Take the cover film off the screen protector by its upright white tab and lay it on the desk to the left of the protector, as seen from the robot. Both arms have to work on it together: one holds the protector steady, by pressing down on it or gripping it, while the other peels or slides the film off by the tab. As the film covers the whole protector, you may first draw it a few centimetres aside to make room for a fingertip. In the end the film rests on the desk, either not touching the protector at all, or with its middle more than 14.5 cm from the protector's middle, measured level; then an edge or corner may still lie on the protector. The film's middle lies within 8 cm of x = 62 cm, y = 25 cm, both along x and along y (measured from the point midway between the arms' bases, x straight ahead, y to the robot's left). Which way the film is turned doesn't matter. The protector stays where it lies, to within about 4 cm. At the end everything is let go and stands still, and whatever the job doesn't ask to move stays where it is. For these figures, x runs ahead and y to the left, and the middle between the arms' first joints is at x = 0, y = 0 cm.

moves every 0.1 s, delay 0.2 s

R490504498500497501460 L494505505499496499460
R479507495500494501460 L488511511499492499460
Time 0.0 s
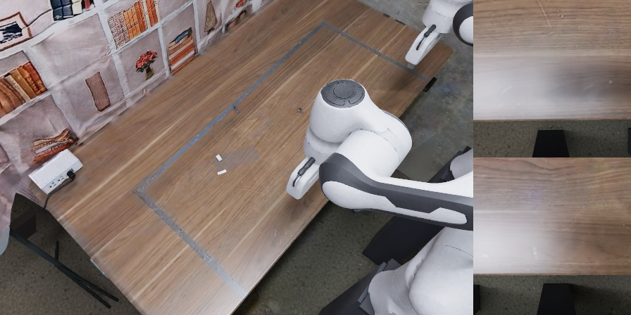C559 R631690445500600498567502574078e716604369 L549690351503600500566498575078e633603276

R466512492500490502460 L481517518498488498471
R455516489500487503460 L476523523497485497493
R450519488499485503482 L473526527496483496508
R460517492499488502500 L478522523497487496500
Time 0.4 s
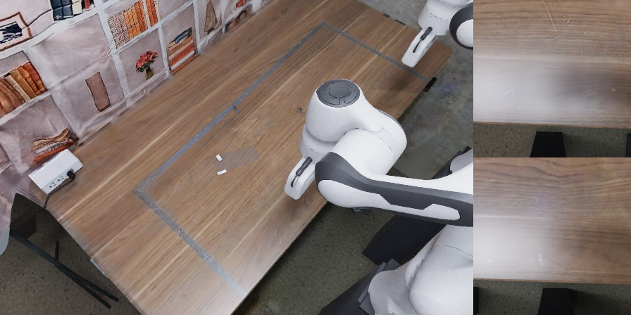C559 R625691444498600500562501579000e714603372 L545693353503600499560499580030e629601280

R459517492499488502500 L477522524497487496500
R457517493499488503500 L476522525498485496500
R452518491499486503500 L474524527498483496500
R461515492498489502500 L479520522499487496500
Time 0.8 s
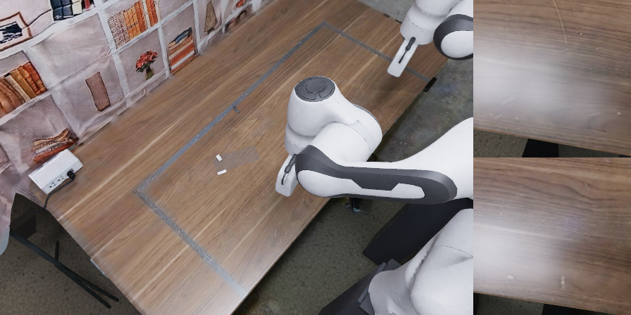C559 R613695441495600501552502585000e708600379 L539698359506600496548500588030e619598289

R460517491498489502500 L478522523498487496500
R457517492499488503500 L477522524498485496500
R452519490499486504500 L475524527498483496500
R461516492499489503500 L479521523498487497500
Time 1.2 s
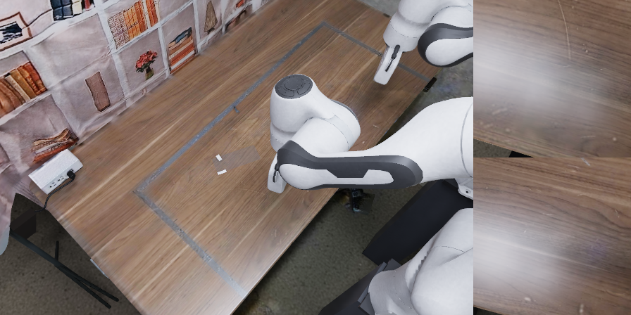C559 R603699438493600500542503590000e700598384 L534703364509599495536501593030e610597297

R459518491498489502500 L478522524498487497500
R457518491499488502500 L477523525498485496500
R451519490499486503500 L475525527498483496500
R460517492499489503500 L479521523499487497500
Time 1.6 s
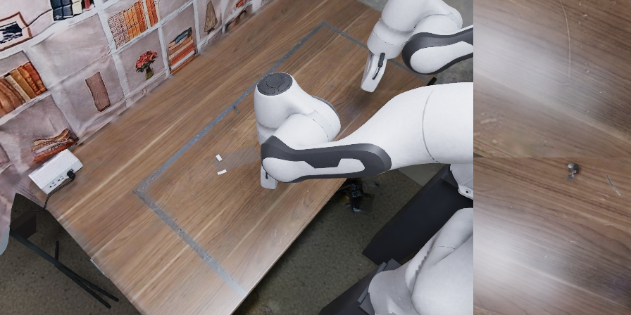C559 R592703436490600500532503595000e691597389 L528708369512599494524503597030e601598305

R459518491499488503500 L478523524499487497500
R457519491499488503500 L477524525499485497500
R452520490499486503500 L475525527498483496500
R460517491499489502500 L479522523499487497500
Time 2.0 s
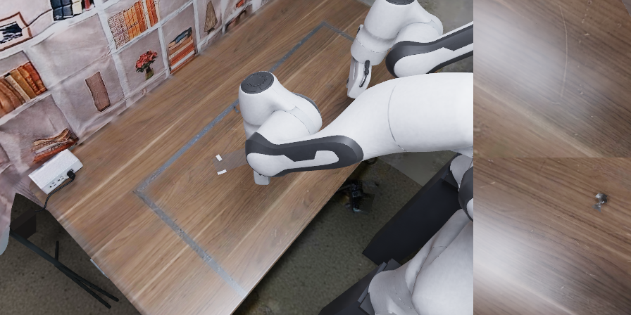C559 R581706433488599499521503598000e682598394 L522713374515599494511505599030e592600311

R458519491499489502500 L478523523498486496500
R456519491499488503500 L477524524498485496500
R451521490499486504500 L475525526498483496500
R460518492499489503500 L480521521498487496500
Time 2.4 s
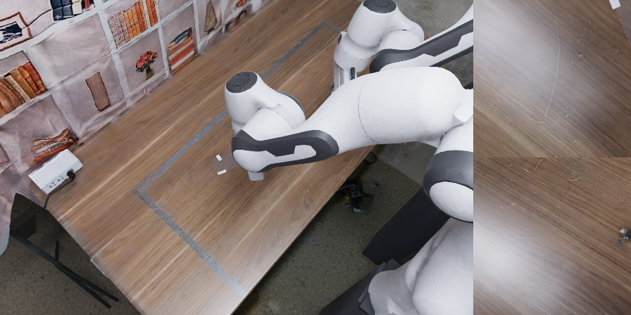C559 R570710430486599498510503599000e672600397 L516718380518598494498506600030e584604318

R458519492499489503500 L479522521498487496500
R456520491499488503500 L478522522497485495500
R451521490499486503500 L476523524497483495500
R460518491499489503500 L481520519497487495500
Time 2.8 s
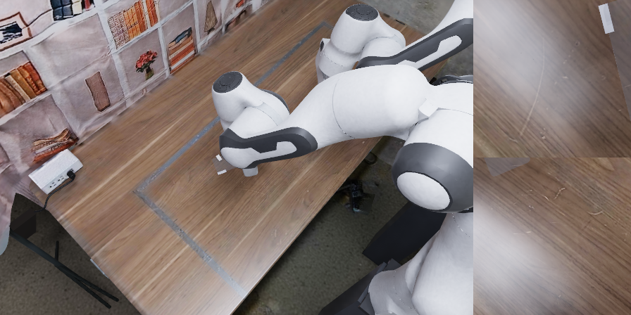C559 R559714428484599497499503600000e663603401 L510724386520598495485508599030e577609323

R458520491499489503500 L480521520497487495500
R456520491500488503500 L479522522497485495500
R451521490500486504500 L476523524497484495500
R459518492500488503500 L481520520497487495500
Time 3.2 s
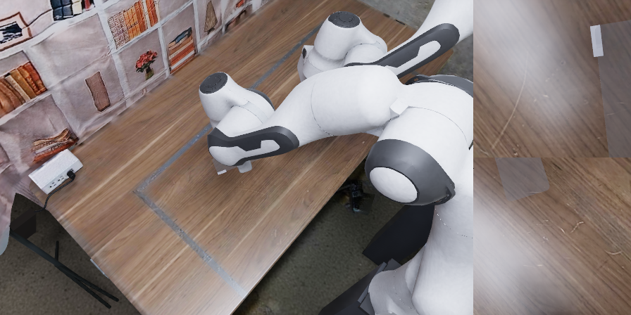C559 R548717425482598494488503599000e655607403 L505729390523597497472510595030e570614328

R457520492501488503500 L480522521497487495500
R455521493501487503500 L480523523497486495500
R452521492501486503500 L478523525496485495500
R459519493501489503500 L482520521497487496500
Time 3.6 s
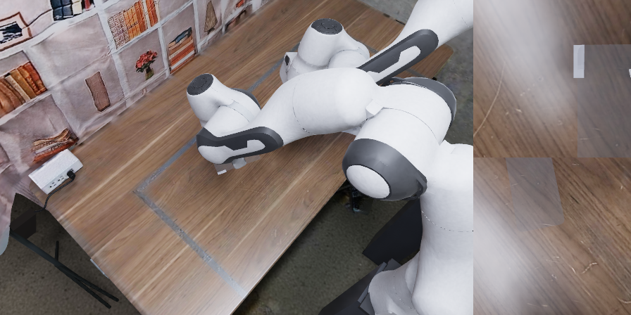C559 R538721422480598492477503597000e647612406 L499734395526596498460513591030e564621332

R463519493501490502500 L483519520497488496500
R467517494501490502500 L485517518497489496500
R470515495501491502500 L487515516497491497500
R473513495501492501500 L489513515497492497500
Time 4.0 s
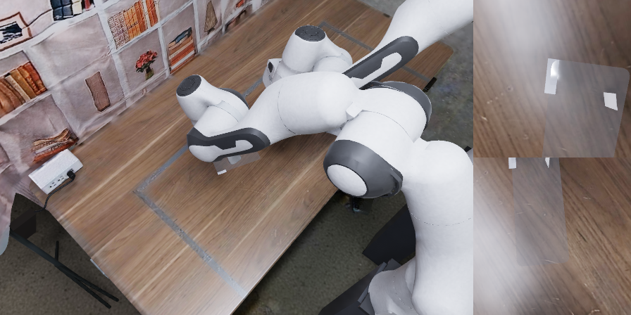C559 R528725420478597491468502595000e640618408 L494739400529596500449516585030e560627336

R477512496501493501500 L491512513498493497500
R481511496501494501500 L493510511498494497500
R484510496500494500500 L494509509498495497500
R485510497500494500500 L494508508498495497500
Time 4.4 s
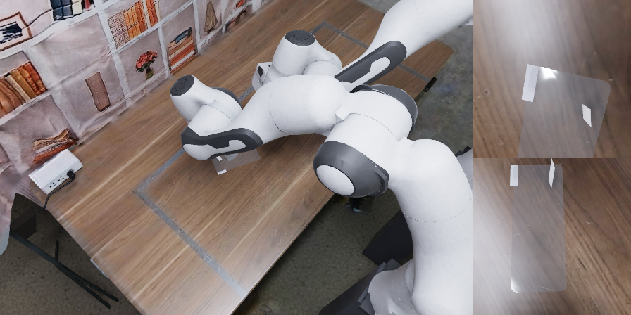C559 R522727419476597490463500593000e636622409 L490741403530595500444517581030e557632338

R486510497500495500500 L495508508498495498500
R487510497500495499500 L495508508499495498500
R490509497501496499500 L497507507499496498500
R492507498501496499500 L499506506499497498500
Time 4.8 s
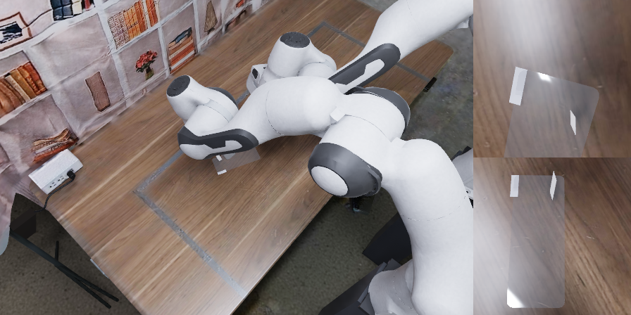C559 R518728418475596489460500592000e634624409 L489742405530595501441518579030e556634339

R495506498500497499500 L500505504499498498500
R496506498500497499500 L501504503
R497506498500497498500 L501504503
R497506498500497498500 L501503503
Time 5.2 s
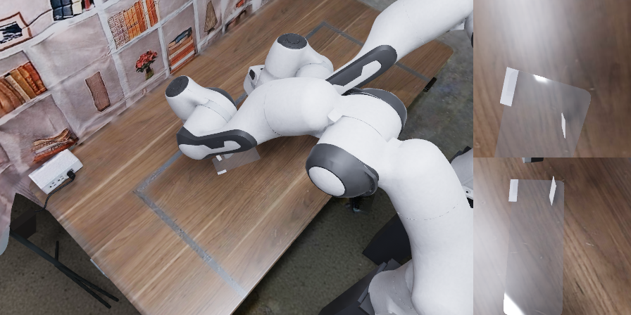C559 R517728418475596489459500591000e633626410 L488743405531595501441518578030e555636340

R497505499 L501503502
R498503499 L500503502
R499502500
hold
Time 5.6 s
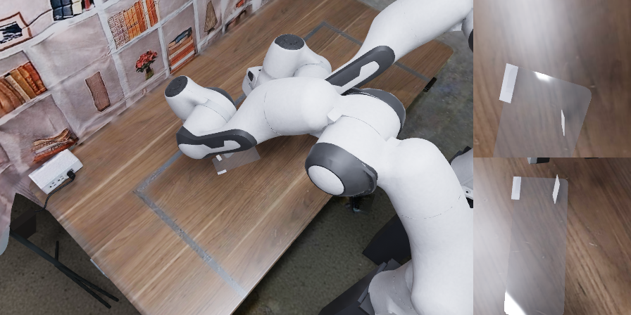C559 R517729418477597489457500590000e632626410 L488744406532595501440520578030e555637341

hold
hold
hold
hold
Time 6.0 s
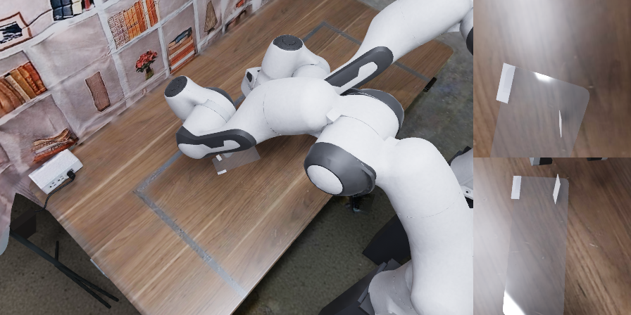C559 R516730418477597489456500590000e632627410 L488744406532595501440520577030e554638342

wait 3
L495513498
L489527497
L488530497
L491536497
L495538498
L497534500
L499529501502501502500
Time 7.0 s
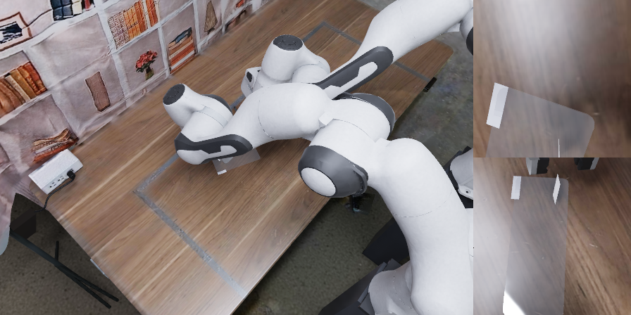C559 R516730418477597489456500590000e632627410 L487753404534594499439523576030e552642343

L498519503503501502500
L498512504503502502500
L497506505503502502500
L497503505503502502500
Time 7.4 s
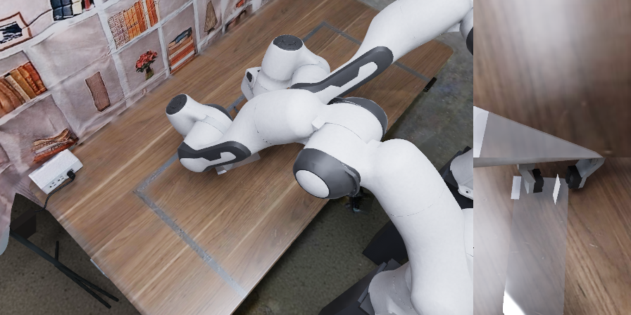C559 R516730418477597489456500590000e632627410 L488760403534594499439523576030e551646344

L497503505503502502470
L497503504503502502470
L497503504503502502484
L498503503502501502500
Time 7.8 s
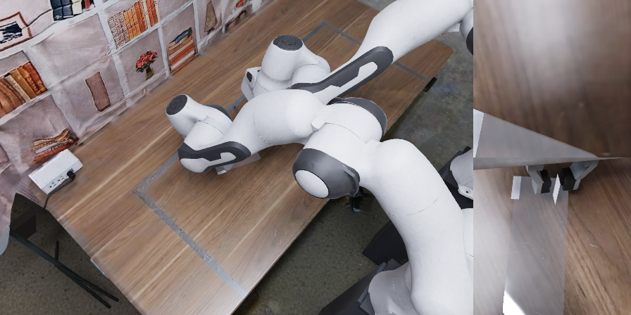C559 R516730418477597489456500590000e632627410 L488760404534594499439523576003e551646344

L499503502
L500503501
R499508497 L500496500
R496518495 L501489499
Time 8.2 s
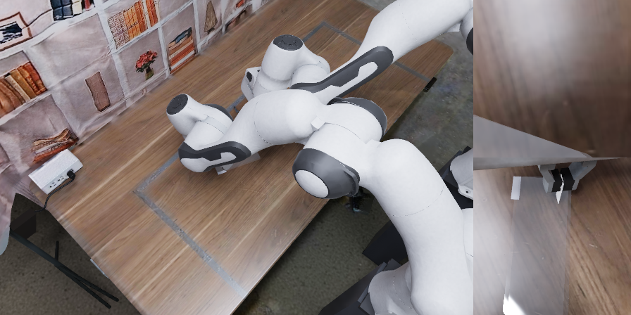C559 R516730418477597489456500590000e631627410 L487760405532595500440520577003e551646344

R492531492 L498486497
R487543491 L496484494
R483551491 L494482492
R478555492501502503500 L491483488499500501497
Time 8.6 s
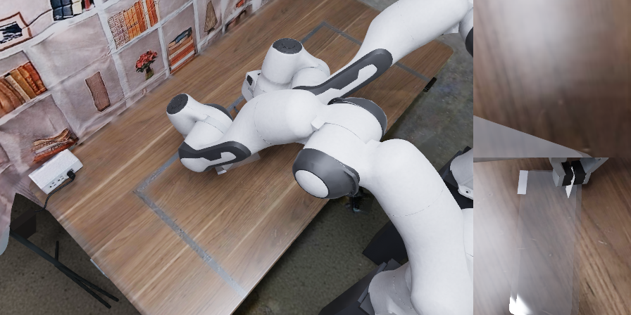C559 R517734415479597488455502589000e630629410 L486760405532595501439520577003e551646344

R474556493501503503500 L489486485498500502497
R473553494501503503500 L489488483498501502497
R476538497501503503500 L493489486
R479534500501503503500 L493491487497501502497
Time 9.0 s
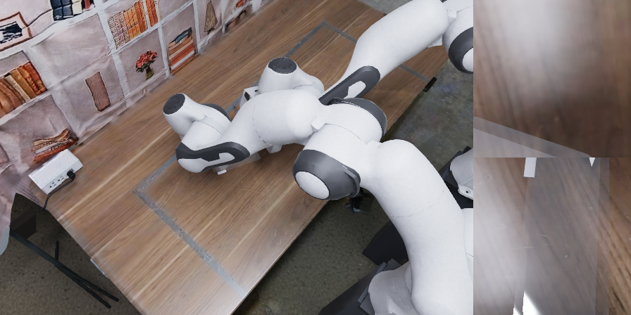C559 R515748412480597488455502589000e625636410 L483758403530595501439518577003e551646343

R482530502501503503500 L493492488497501503497
R483528503501503503500 L493492488497501504497
R485524503500503503500 L494492489497501503497
R486522503500503503500 L497493490496501504497
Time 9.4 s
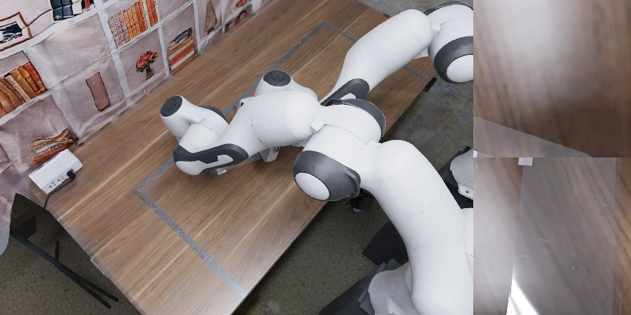C559 R514756411480597488455502589000e621643409 L481758401529596501438517577003e550645342

R486521503501503503500 L499494491495501505497
R487518503501503504500 L500495491495501505497
R488517502501502504500 L502495491495501504497
R490517502501502503500 L502494491495500504497
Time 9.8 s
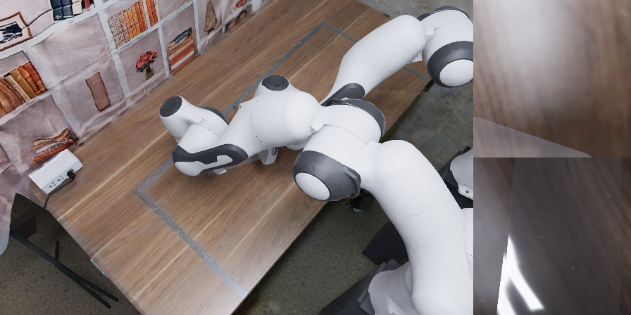C559 R513760411480597488455502589000e620646410 L480758401526597501438516577003e550645343

R492517502501502503500 L502494491495500504497
R493517502501502503500 L503494491495500504497
R493516502501502503500 L503494491495499504497
R492513502501502503500 L503494492496499503497
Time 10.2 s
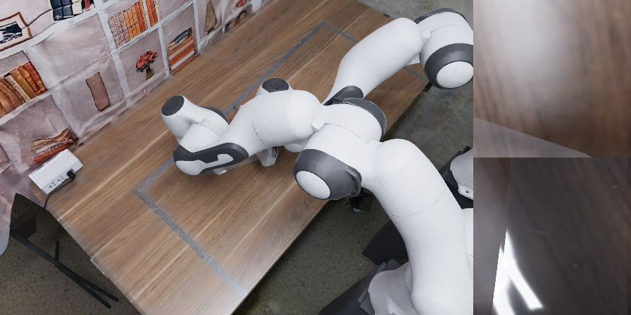C559 R514763411480597488455502589000e619647410 L480758401524597499439516577003e551645343

R492511502501502503500 L503494494497499502497
R491509503501502503500 L502496496
R491508503501502503500 L501497498
R491508503501502503500
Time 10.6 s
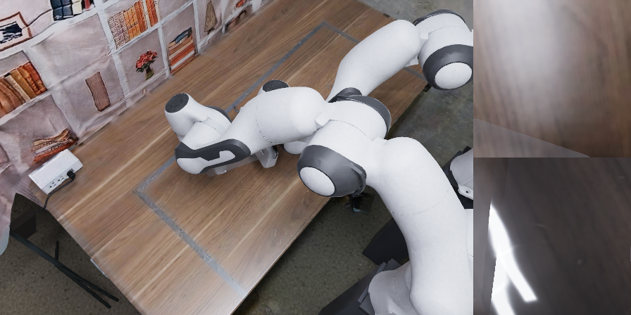C559 R514764411480597488455502589000e619648410 L480757399521598496438517576003e552643343

R491508503501502503500
R492508502501502502500 L499501502
R493506501 L499502502
R495503500 L499501502
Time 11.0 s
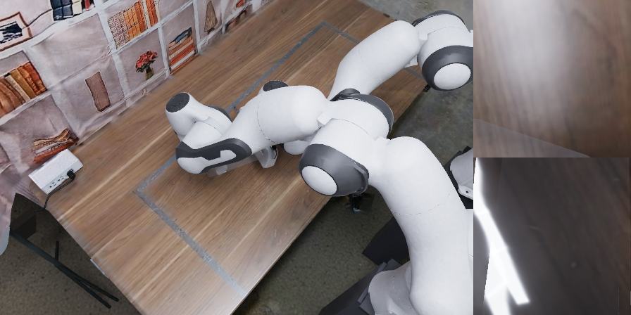C559 R513765411478597489456500590000e618649410 L480756398521598496437517576003e553642343

R496503500 L500502502
R497503500 L501502502
R498503500 L502502502
R498503500 L502502502
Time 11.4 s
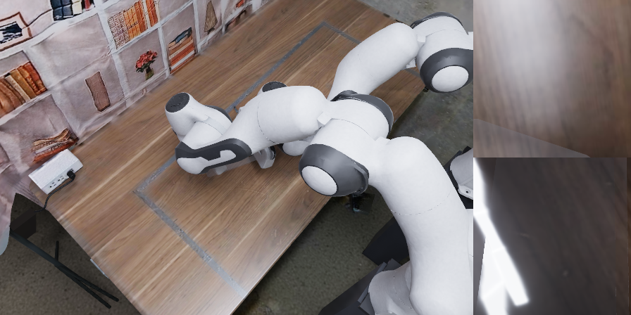C559 R512765412477597489457500590000e618650410 L480756398521598496437516576003e553642343

R498503500 L502502502
R498503500 L502502502
R498503500 L502502502
R498503500 L501502493499501503497
R498503500 L501501484497501506497
R498503500 L501498470498501504497
R499503499 L502492458500500500497
R501503499 L499489448503499496497
R502503500 L497488443505500492497
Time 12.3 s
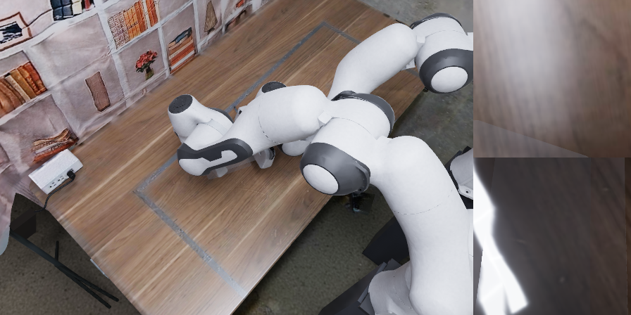C559 R511765412477597489457499590000e618650410 L481758394520598493438518576003e553641342

R503503500 L497498451505500493497
R503503500 L500508464505499495497
R503503500 L503511481505499497497
R503503500 L504510493504500499497
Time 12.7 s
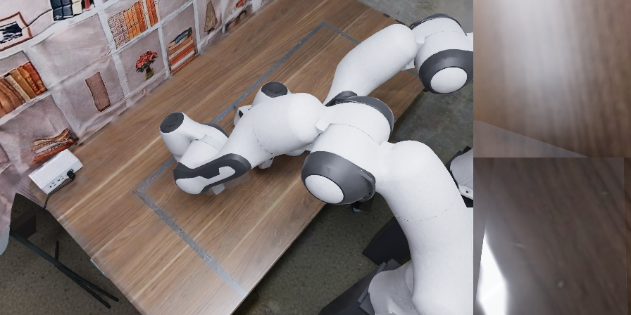C559 R511765412477597489457499590000e617651410 L479759380525597494438520576003e552638337

R503503500 L500506499504500500497
R503503500 L498503500504500501497
R503503500 L498502500504500501522
R503503500 L498500500504500501522
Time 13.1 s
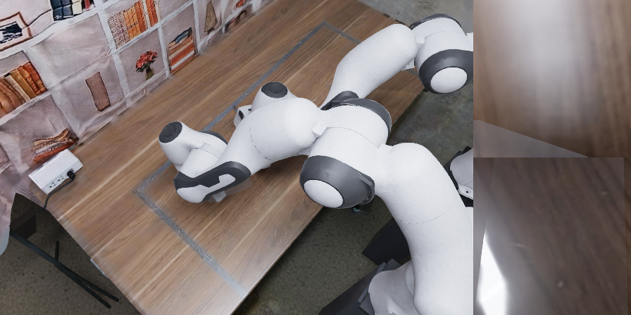C559 R511765412477597489457499590000e617651410 L481761378527596494439521576003e551638336

R503489500 L495494500504500501526
R503475500 L492486499504499501507
R506461503 L490480498504499501506
R509447505 L489475498504499501500
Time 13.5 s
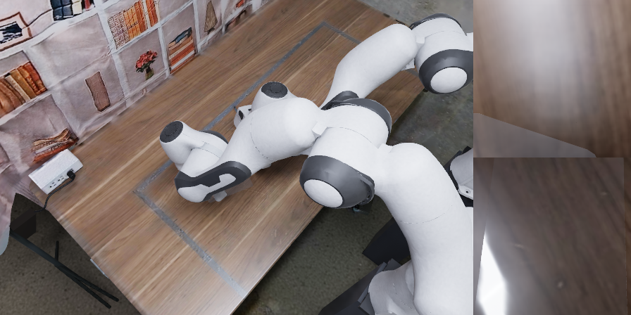C559 R510765412476597489457499590000e618650409 L482761379527596495439521577029e551637336

R513443506 L489474497503499501500
R520434508499500497500 L492460494
R526429510498500496500 L495447492
R530424510498500496500 L497435490
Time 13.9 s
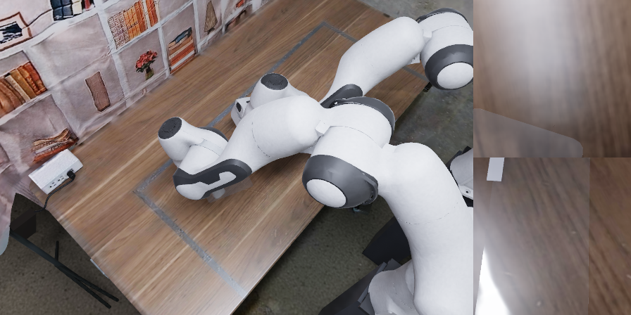C559 R508753414473596491457497590000e620644409 L480755379525597496439519577029e552635335

R532421509497499496500 L499428489
R531441504497499496500 L501445489
R529462499497499496500 L502466489
R526481495497498496500 L503485489
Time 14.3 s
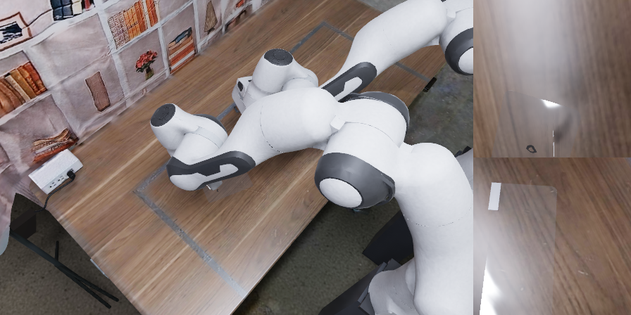C559 R509734418473596492458496591000e626635410 L478738380526597498439518577029e556629333

R523492493497498496500 L503495489
R521495493497498496500 L502498490
R519493494497499497500 L500496491
R517491496497498497500 L499494492
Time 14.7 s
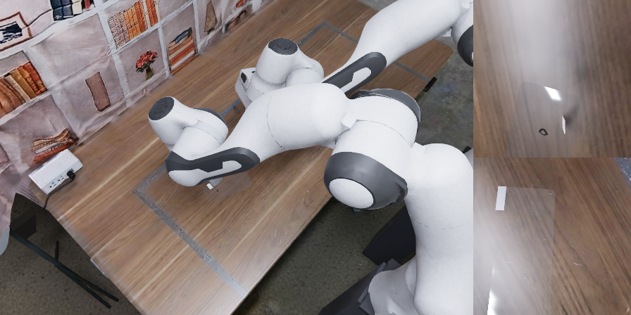C559 R512731418474596491458497591000e629630410 L479736379526596498439519577029e558626331

R514492498498498498500 L499494495
R509494499 L500495497
R505498500 L501497499
R501502499
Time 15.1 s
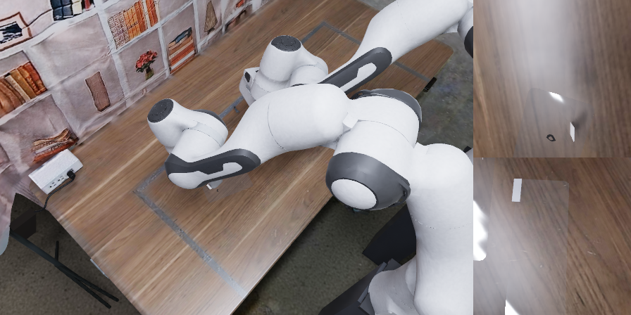C559 R515729417477597489457500590000e631627410 L479734377526597498438519576029e558625330

R498504499
R497503500 L499502501
R496502501 L499502501
R496502501 L499501501
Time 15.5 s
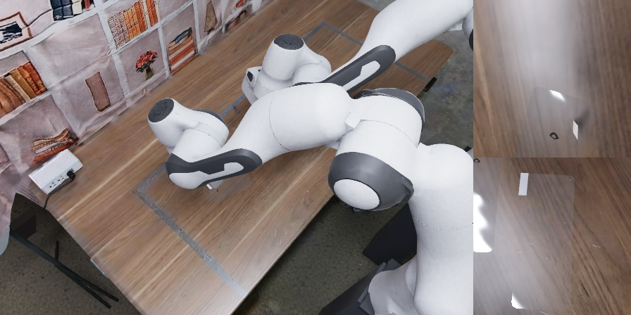C559 R517729417477597489456500590000e632626410 L479734376526597498438519576029e559624330

R496502501 L499501501
R496502501 L499501501
R496502501 L499501501
R496502501 L499501501
R495502501 L498501501
R496501501 L498501501
R496500501 L498501501
R498500500 L498501501
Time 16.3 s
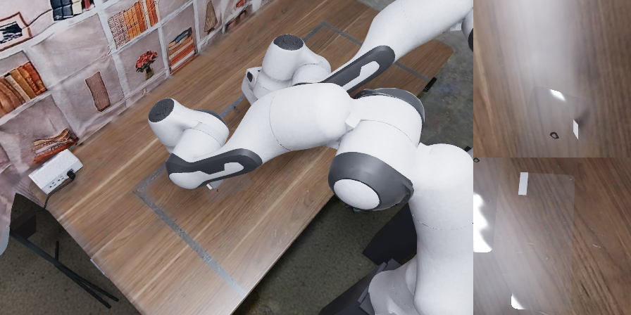C559 R516729417477597488457501590000e632627410 L480734377526597498438518577029e559624330

L498501501
L498501501
L498501501
L498501501
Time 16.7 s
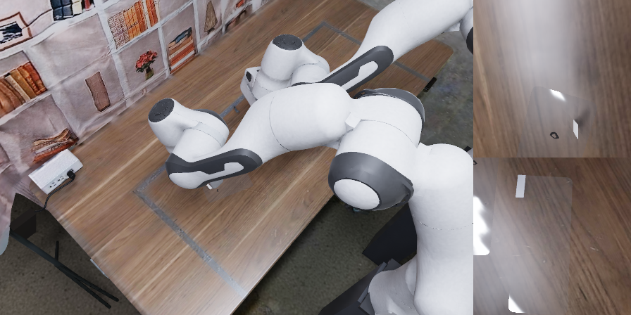C559 R516729417477597488457500590000e632627410 L479734377526597498438518577029e559624330

L498501501
L498501501
L499501501
L499501500
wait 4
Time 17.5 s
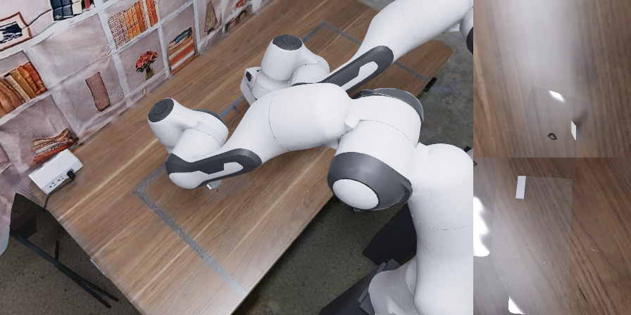C559 R516729417477597488457500590000e632627410 L479734377526597498438518577029e558624330

hold
hold
hold
hold
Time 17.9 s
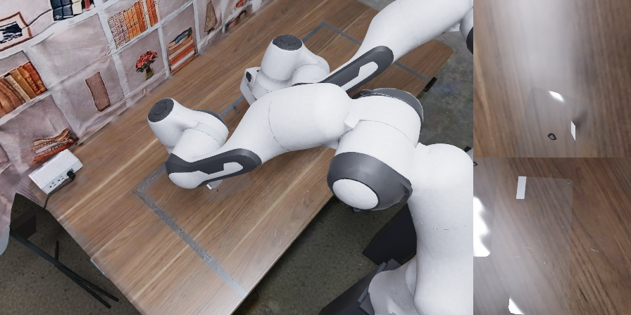C559 R516729417477597488457500590000e632627410 L479734377526597498438518577029e558624330

done
